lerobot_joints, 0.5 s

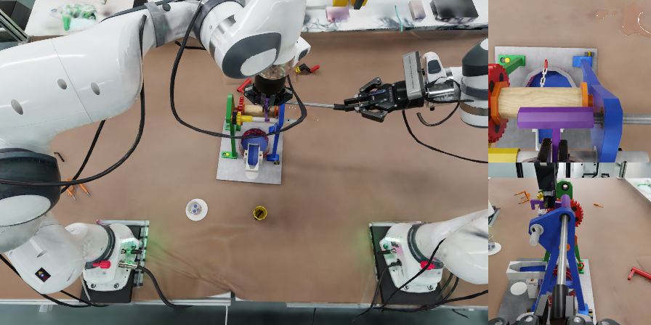R joints 26 -30 -13 -157 70 128 -118, 376 -263 316, 10 87 -49, 99 -10 2, 16. L joints -42 20 -16 -86 4 105 -54, 370 -23 316, 1 1 -100, -8 -100 -1, 7. Camera -10 28 930, 33 2 -94, 0 -100 -3
{"right_j1.pos": 25.9, "right_j2.pos": -30.3, "right_j3.pos": -13.2, "right_j4.pos": -156.6, "right_j5.pos": 69.8, "right_j6.pos": 127.7, "right_j7.pos": -118.0, "right_grip.pos": 19, "left_j1.pos": -42.0, "left_j2.pos": 19.5, "left_j3.pos": -16.0, "left_j4.pos": -85.9, "left_j5.pos": 4.1, "left_j6.pos": 104.9, "left_j7.pos": -54.2, "left_grip.pos": 8}

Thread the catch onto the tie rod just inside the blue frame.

{"right_j1.pos": 27.9, "right_j2.pos": -28.7, "right_j3.pos": -11.5, "right_j4.pos": -155.0, "right_j5.pos": 72.6, "right_j6.pos": 128.9, "right_j7.pos": -117.8, "right_grip.pos": 0, "left_j1.pos": -42.2, "left_j2.pos": 19.7, "left_j3.pos": -16.2, "left_j4.pos": -86.0, "left_j5.pos": 4.0, "left_j6.pos": 105.9, "left_j7.pos": -54.1, "left_grip.pos": 0}
